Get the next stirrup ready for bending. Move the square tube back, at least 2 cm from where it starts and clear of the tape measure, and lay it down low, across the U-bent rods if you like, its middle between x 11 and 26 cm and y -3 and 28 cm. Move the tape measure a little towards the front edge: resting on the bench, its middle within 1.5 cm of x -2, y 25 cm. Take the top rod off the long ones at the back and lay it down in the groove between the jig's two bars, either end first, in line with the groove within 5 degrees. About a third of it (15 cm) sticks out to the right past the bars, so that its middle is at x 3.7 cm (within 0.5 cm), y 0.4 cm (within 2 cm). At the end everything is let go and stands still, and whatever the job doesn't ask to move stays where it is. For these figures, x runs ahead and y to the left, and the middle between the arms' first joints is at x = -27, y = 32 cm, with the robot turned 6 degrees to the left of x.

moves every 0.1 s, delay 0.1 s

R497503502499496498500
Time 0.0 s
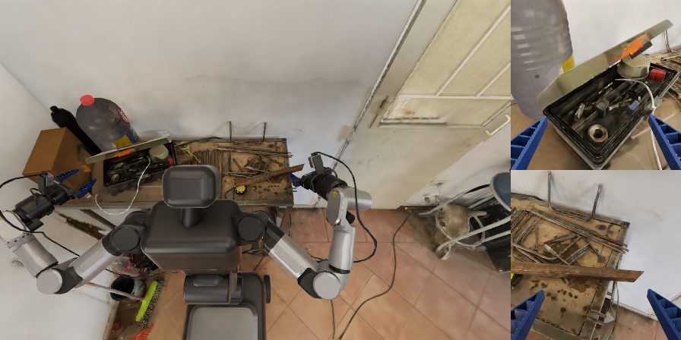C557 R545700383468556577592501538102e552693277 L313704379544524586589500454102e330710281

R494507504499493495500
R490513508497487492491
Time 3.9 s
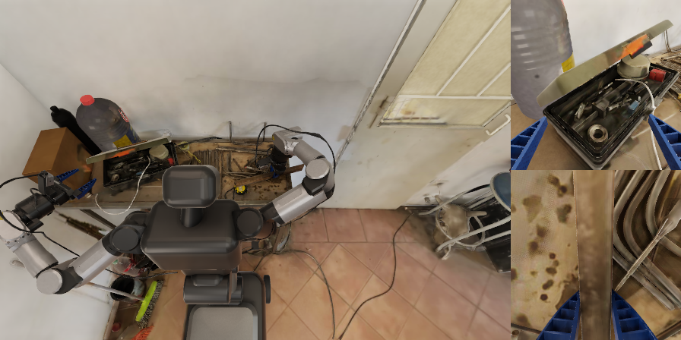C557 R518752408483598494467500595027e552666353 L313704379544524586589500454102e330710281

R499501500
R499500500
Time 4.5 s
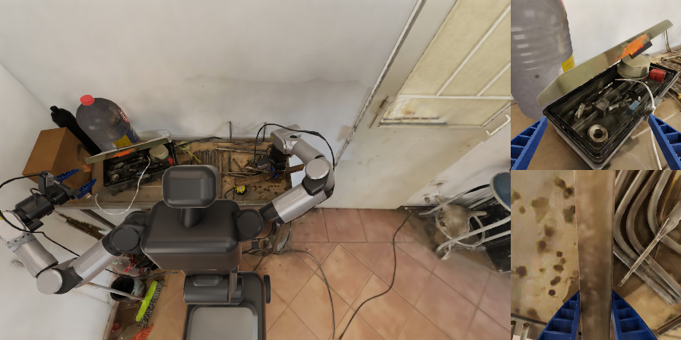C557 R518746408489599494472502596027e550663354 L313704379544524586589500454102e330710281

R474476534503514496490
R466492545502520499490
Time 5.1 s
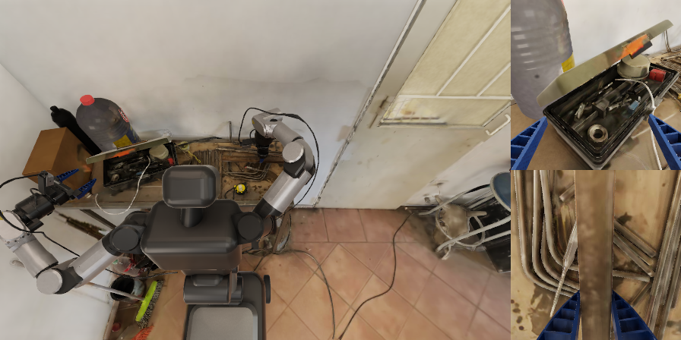C557 R501743429491600501507500600027e533661370 L313704379544524586589500454102e330710281

R498521505
R499518503
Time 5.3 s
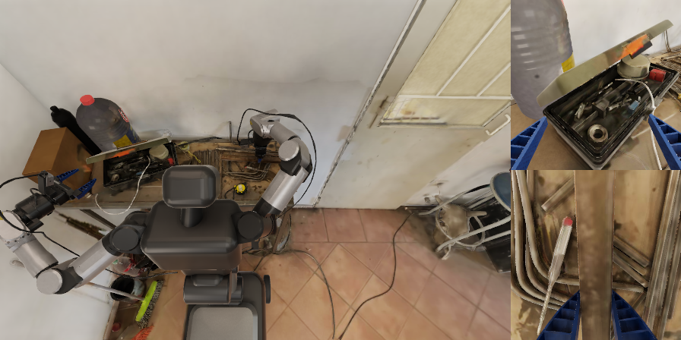C557 R500748430491600500508501600027e531662372 L313704379544524586589500454102e330710281

R500511502
R500505501
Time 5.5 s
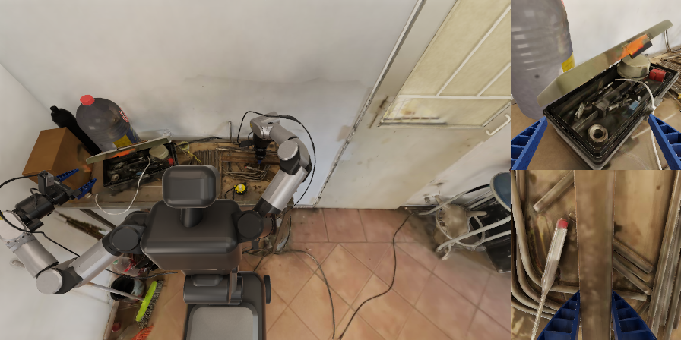C557 R500751430491600500508501600027e531663373 L313704379544524586589500454102e330710281

R500500502
hold
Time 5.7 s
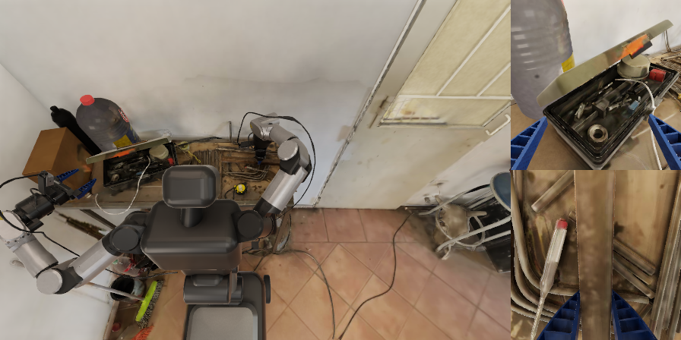C557 R500752430491600500508501600027e531663373 L313704379544524586589500454102e330710281

hold
hold
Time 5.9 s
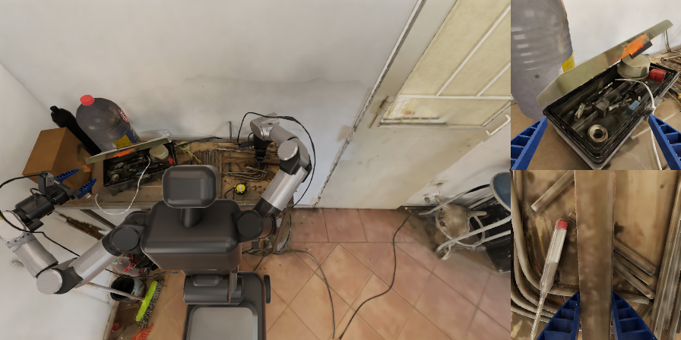C557 R500752430491600500508501600027e531663373 L313704379544524586589500454102e330710281

hold
hold
R500499501501501500518
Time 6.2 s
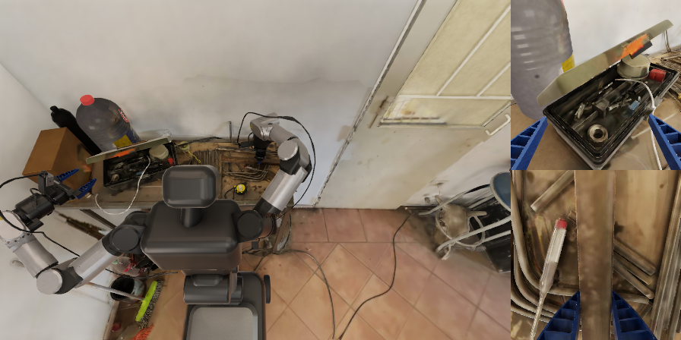C557 R500752430491600500508501600027e531663373 L313704379544524586589500454102e330710281

R500499501501501500518
R500500500500500500515
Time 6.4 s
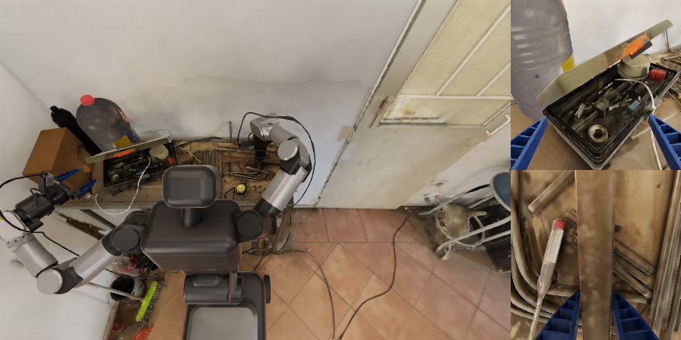C557 R500751430491600501509500600042e531663373 L313704379544524586589500454102e330710281

hold
hold
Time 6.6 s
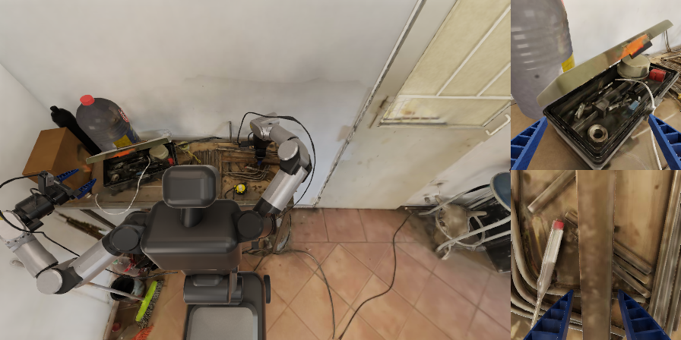C557 R500751431491600501509500600044e531663373 L313704379544524586589500454102e330710281

R500501498
hold
R500492499
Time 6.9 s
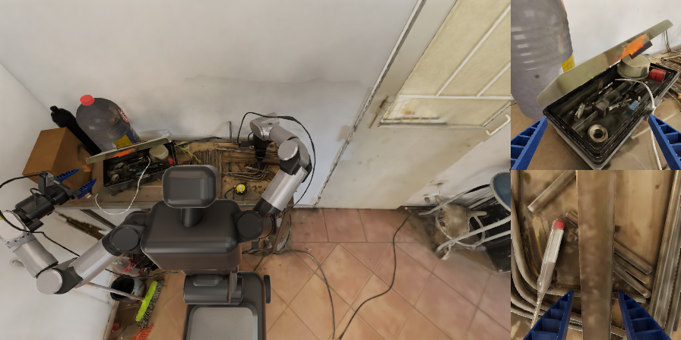C557 R500751430491600501509500600044e531663373 L313704379544524586589500454102e330710281

R500484500
R497469498501499500500
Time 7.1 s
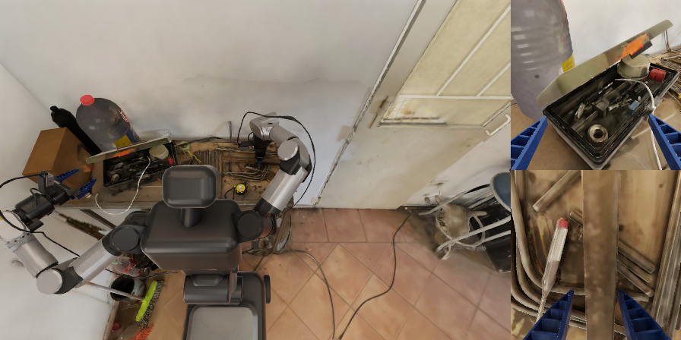C557 R500749429492600500509501600044e531662372 L313704379544524586589500454102e330710281

R494459493
R484469478501494501511
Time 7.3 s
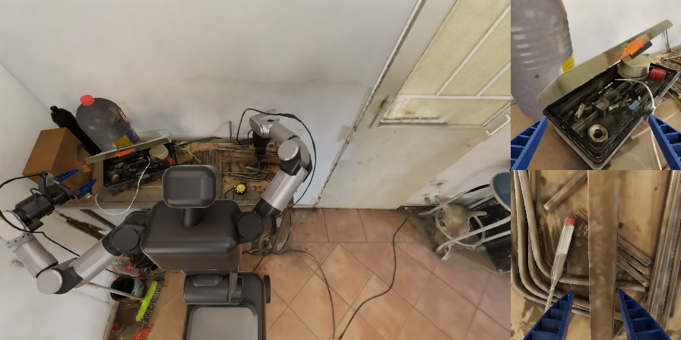C557 R500741428492600500508501600044e532659370 L313704379544524586589500454102e330710281

R476485464501489501511
R474493457501487501514e509482480
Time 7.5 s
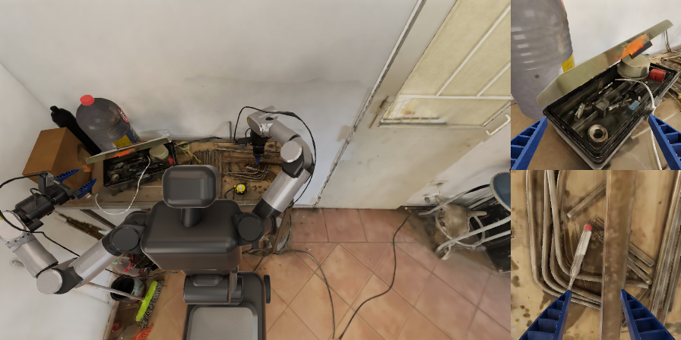C557 R495738420491600499501501600054e533656367 L313704379544524586589500454102e330710281

R473494457501488501509e506482480
R476495456501489500513
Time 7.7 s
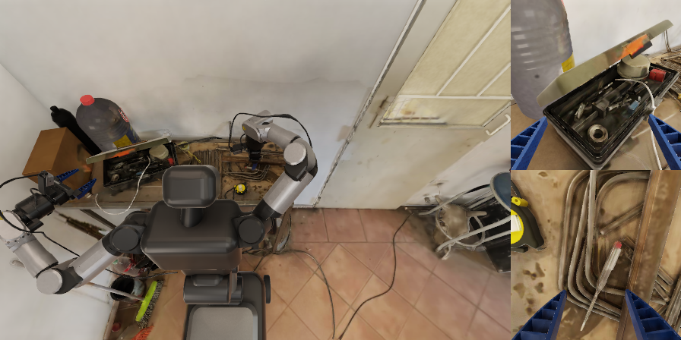C557 R489737411491600499493501600062e535653363 L313704379544524586589500454102e330710281

R475496455501488501509
R475495458501488501512
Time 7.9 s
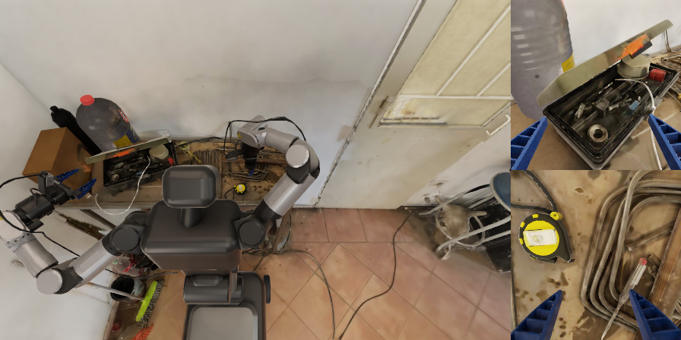C557 R485737401490600498485501599070e536651360 L313704379544524586589500454102e330710281

R476495461501489501508
R481496471501492501508
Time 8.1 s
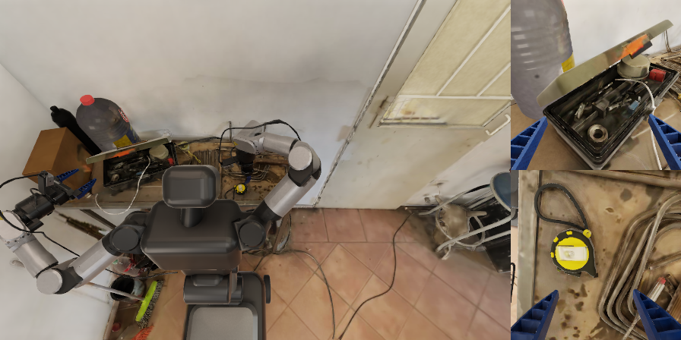C557 R480736393490599497477501597078e536649358 L313704379544524586589500454102e330710281

R487497480500494500500
R493498491
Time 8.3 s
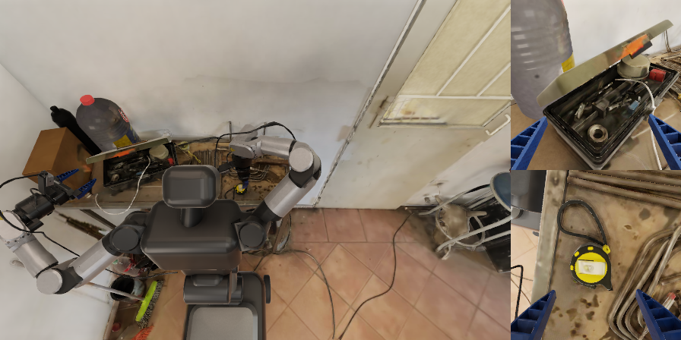C557 R477736389490599496474501596082e536648358 L313704379544524586589500454102e330710281

R497499498
R498499501
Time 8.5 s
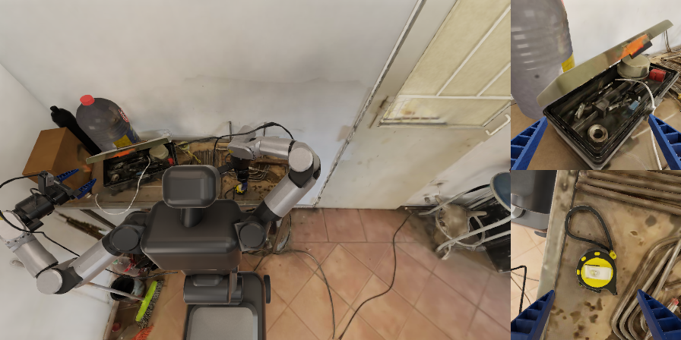C557 R477736388491599496473501596082e536648358 L313704379544524586589500454102e330710281

R498499501
R498499501
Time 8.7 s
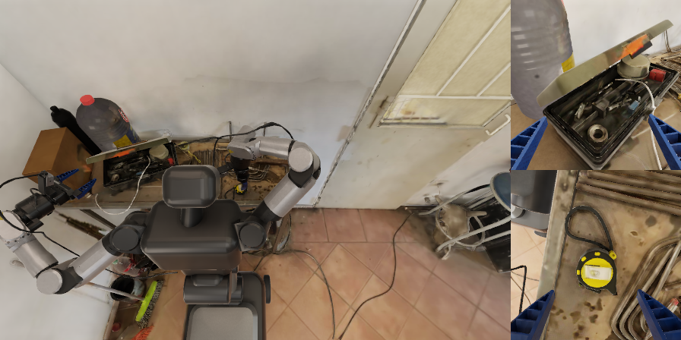C557 R477736388491599496473501596082e536648358 L313704379544524586589500454102e330710281

hold
hold
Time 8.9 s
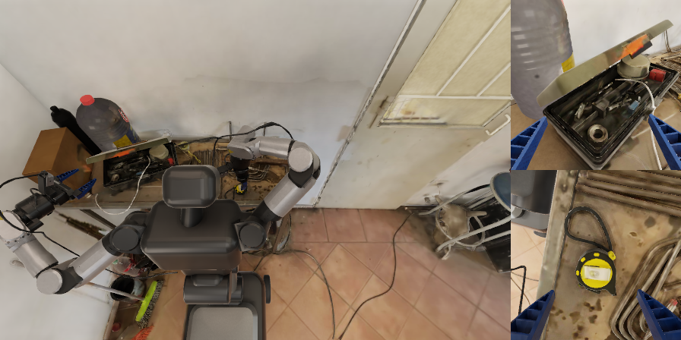C557 R476736388490599496472501596082e535648358 L313704379544524586589500454102e330710281

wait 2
R500507500501499499500
R500513500502498497500
R502525496501497493500
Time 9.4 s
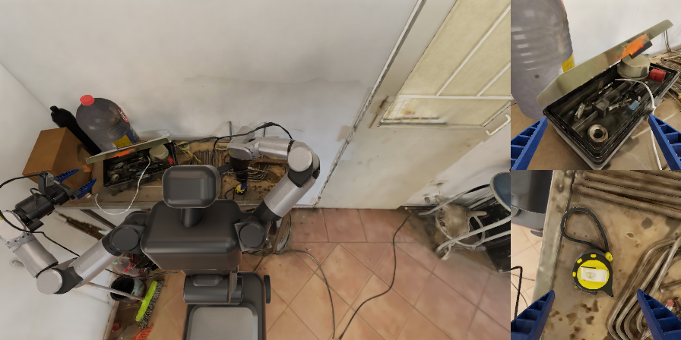C557 R476738389492600499471499596082e534648359 L313704379544524586589500454102e330710281

R502533496501496491500
R502533495500497494500
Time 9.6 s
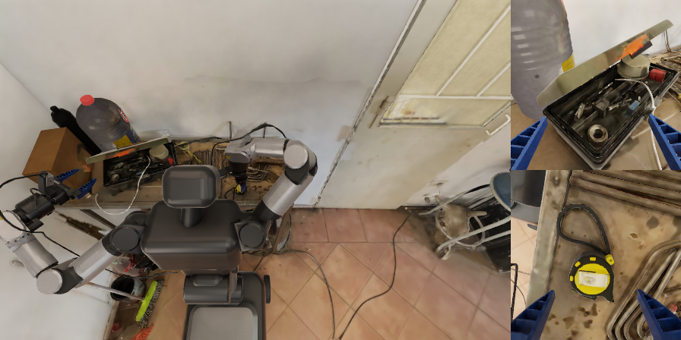C557 R476744389498600501469499595082e531648362 L313704379544524586589500454102e330710281

R502530496
R503521497
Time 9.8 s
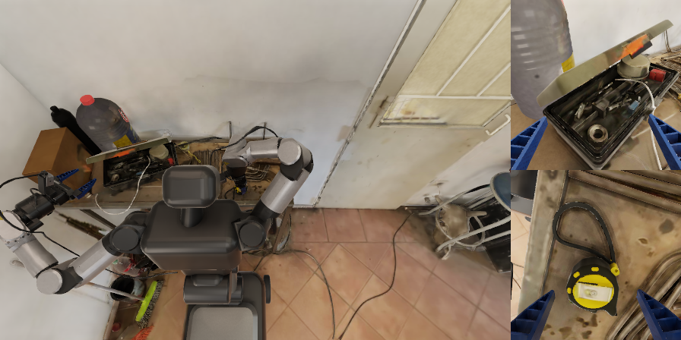C557 R476750389499600501468499595082e528648364 L313704379544524586589500454102e330710281

R503514496
R502509498
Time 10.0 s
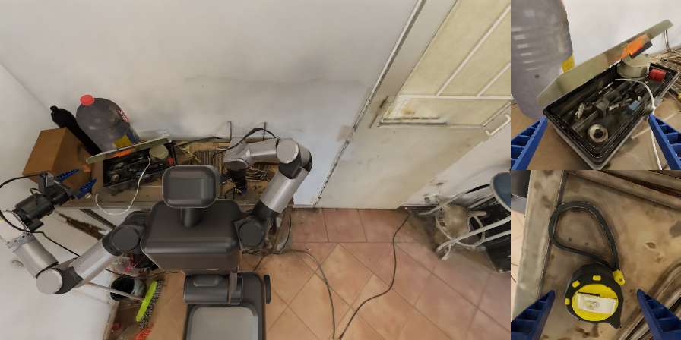C557 R476752388499600501468499595082e528649365 L313704379544524586589500454102e330710281

R502507498
R502504498499500500460
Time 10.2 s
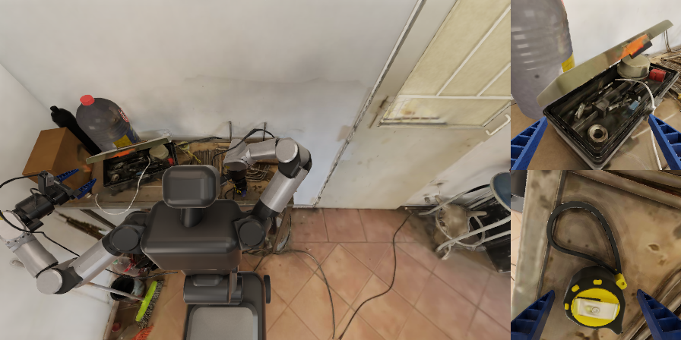C557 R476753388500600500468499595082e528650366 L313704379544524586589500454102e330710281

R502502498499500500460
R502502499500500499460
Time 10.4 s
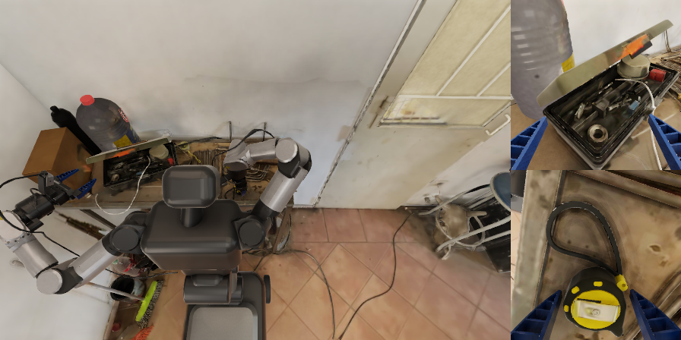C557 R476754388499600500467500595057e527650366 L313704379544524586589500454102e330710281

R502502499500500499460
R502501499499500500460
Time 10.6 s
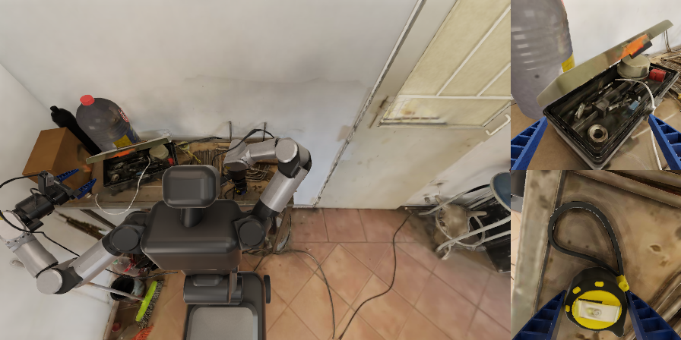C557 R476754388500600500468500595058e527650366 L313704379544524586589500454102e330710281

R502501499499500500460
R502501499
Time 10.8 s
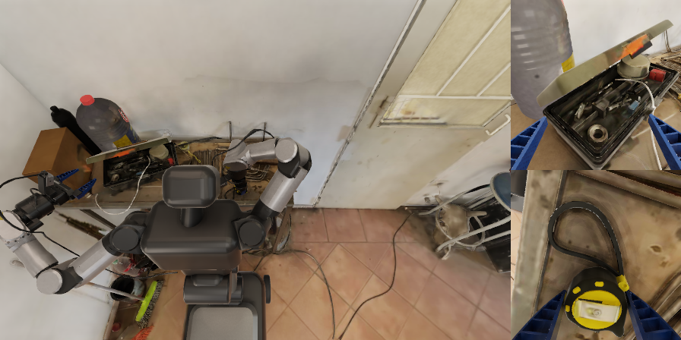C557 R476754388499600500467500594058e527650366 L313704379544524586589500454102e330710281

R502501499
R502501499
R502501499
R502501499
R502501499
R502501499
R502501499
R502501499
R502501499
R502501499
R502501499
R502501499
R501494499
R501486498
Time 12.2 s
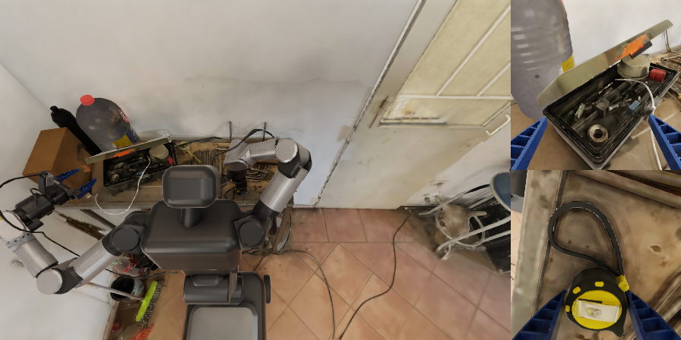C557 R477754387500600499468501595058e528649365 L313704379544524586589500454102e330710281

R495486497501508500490
R489490495502515501490
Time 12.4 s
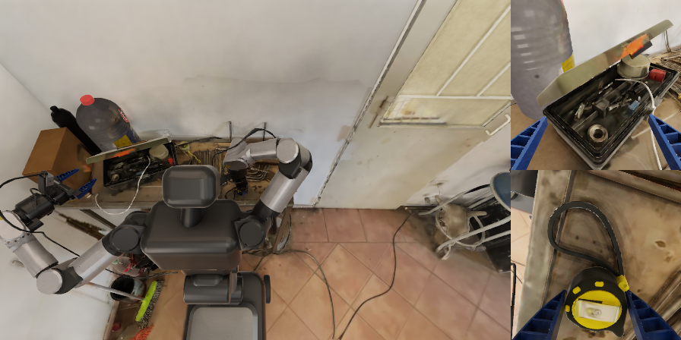C557 R477751387501600499471501596058e528649365 L313704379544524586589500454102e330710281

R486495489501518501490
R485497487500520500490
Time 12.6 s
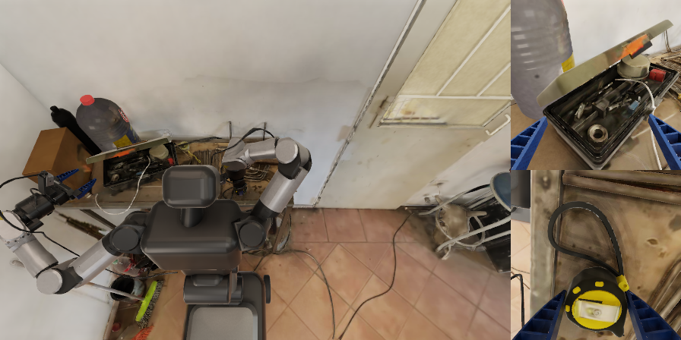C557 R474750385500600500488500599058e526647364 L313704379544524586589500454102e330710281

R485498487500521500490
R485498488501521500490
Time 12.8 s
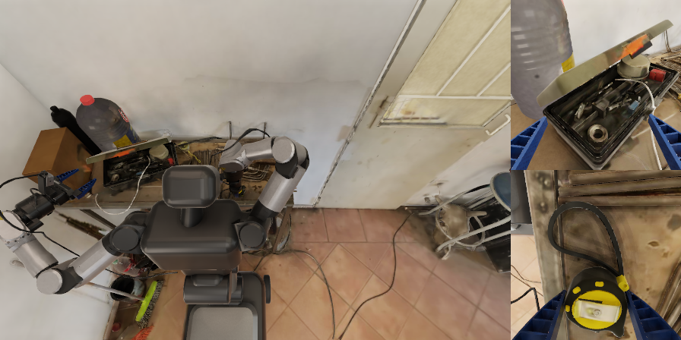C557 R471750382500600499505501600058e523645364 L313704379544524586589500454102e330710281

R489500490500516500490
R491501492500512500490
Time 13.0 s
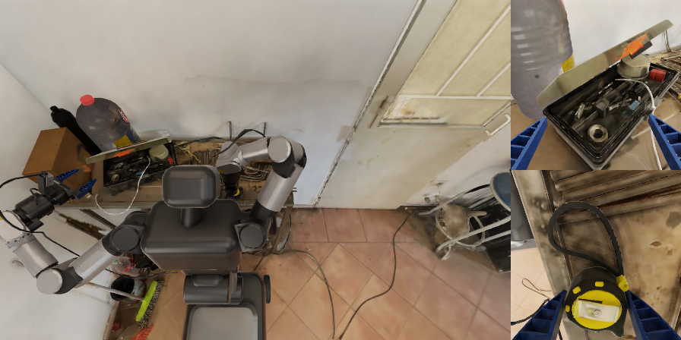C557 R469750379500600500519500598058e520644364 L313704379544524586589500454102e330710281

R495505495500507500490
R497508498
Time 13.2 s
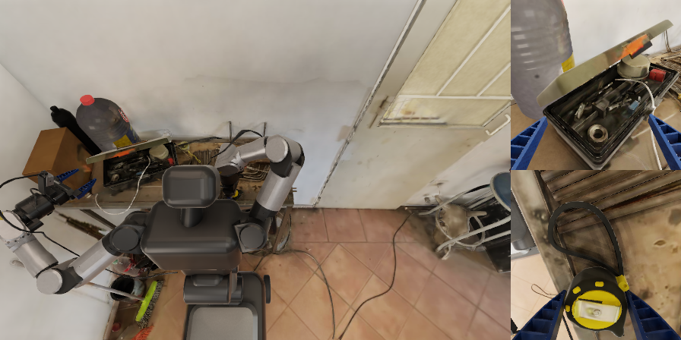C557 R468751378500600500525500597058e519643365 L313704379544524586589500454102e330710281

R499507500
R499504499
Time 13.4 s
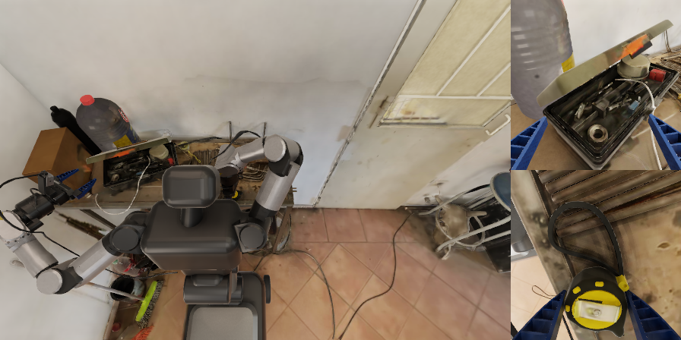C557 R468753378500600500525500597058e518643365 L313704379544524586589500454102e330710281

hold
Re502504502
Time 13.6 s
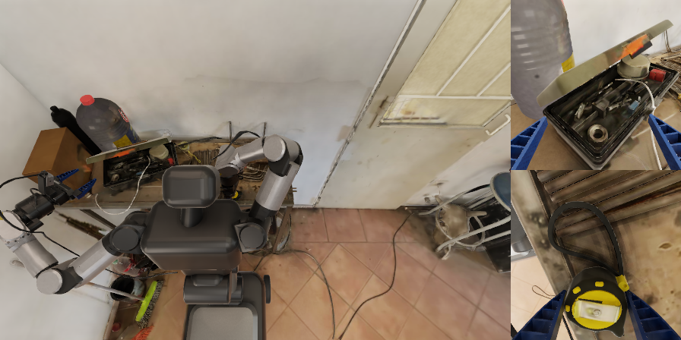C557 R468753378500600500525500597058e518644365 L313704379544524586589500454102e330710281

Re502504502
hold
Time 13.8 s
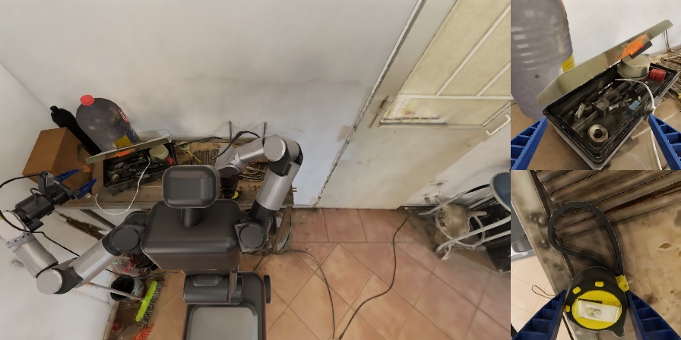C557 R468753378500600500525500597058e518644366 L313704379544524586589500454102e330710281

hold
hold
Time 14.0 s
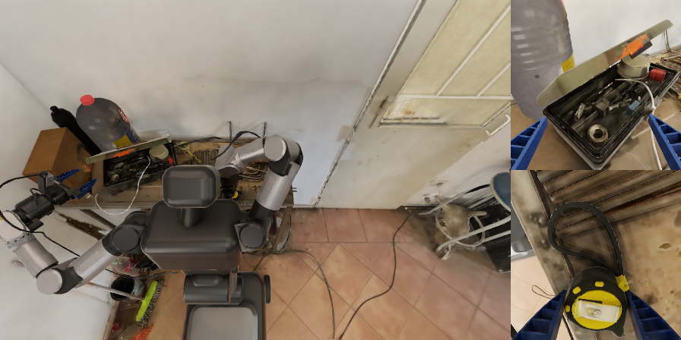C557 R468753378500600500525500597058e518644366 L313704379544524586589500454102e330710281

R499501500500499501519
R499501500500499501519
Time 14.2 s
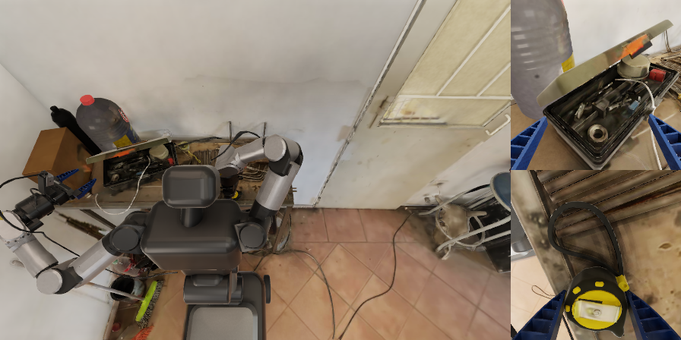C557 R467753378500600500525500597060e518644366 L313704379544524586589500454102e330710281

R499500499500499500516
hold
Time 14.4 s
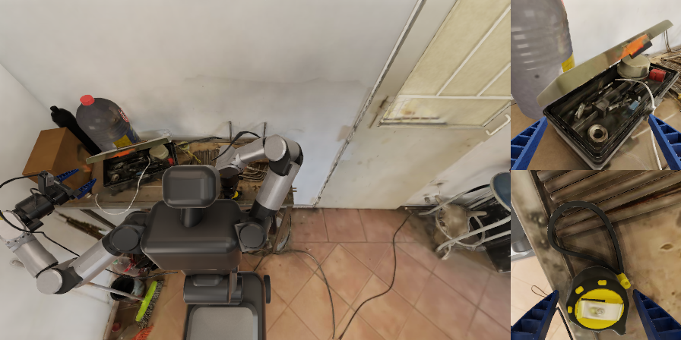C557 R468753378500600500525500597075e518644366 L313704379544524586589500454102e330710281

hold
hold
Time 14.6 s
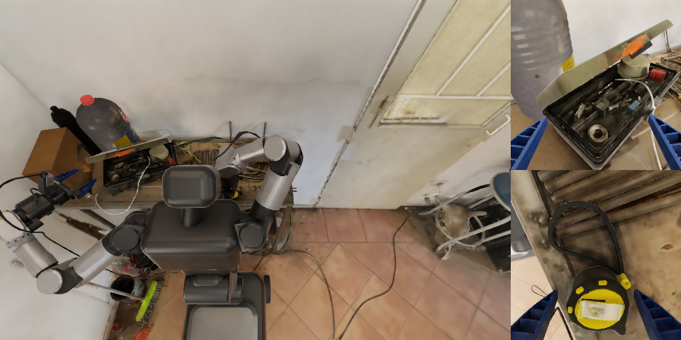C557 R467753378500600500524500597076e518644366 L313704379544524586589500454102e330710281

hold
R500489500
R500480500
R502470514502500501495
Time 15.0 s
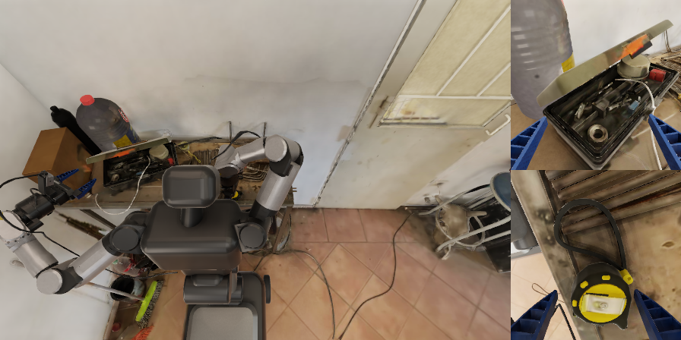C557 R468749378501600499524501597076e520643364 L313704379544524586589500454102e330710281

R507464525504500500495
R512476541506500500486
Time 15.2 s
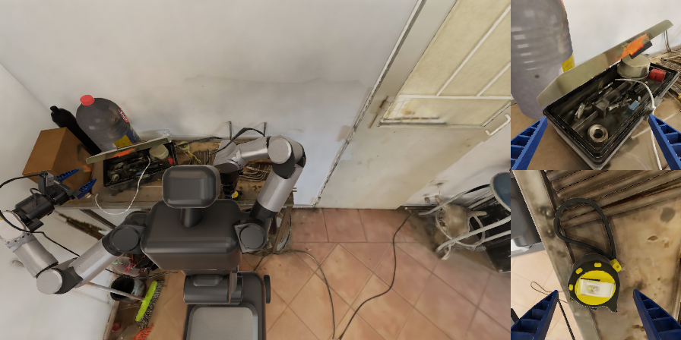C557 R469742382501600501523499597072e522643362 L313704379544524586589500454102e330710281

R516491552507499500489
R521499555507500499484
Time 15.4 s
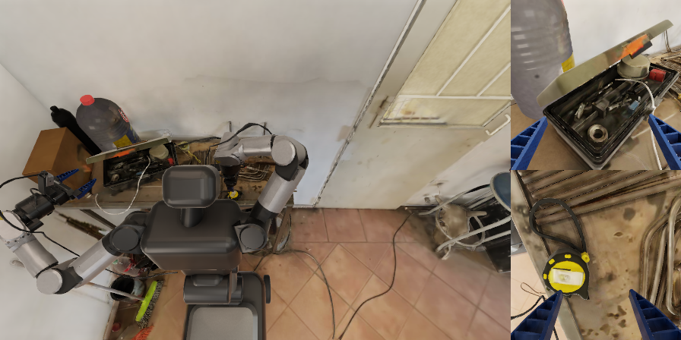C557 R472740393501600507520493598061e524643362 L313704379544524586589500454102e330710281

R522499554507500499488
R522499553506500499483
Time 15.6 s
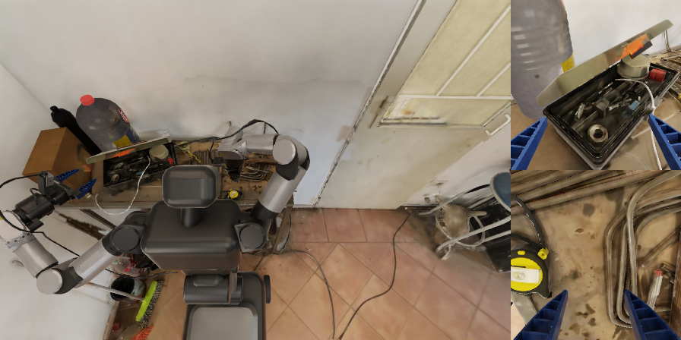C557 R476739404501599512519487597051e525645363 L313704379544524586589500454102e330710281

R522499554506500499488
R522502555507499498484
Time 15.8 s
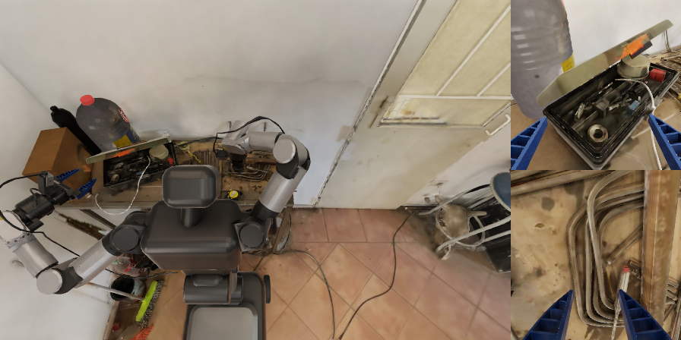C557 R480739416502599517518483597040e525647365 L313704379544524586589500454102e330710281

R521504554507499498489
R520507551507499499489
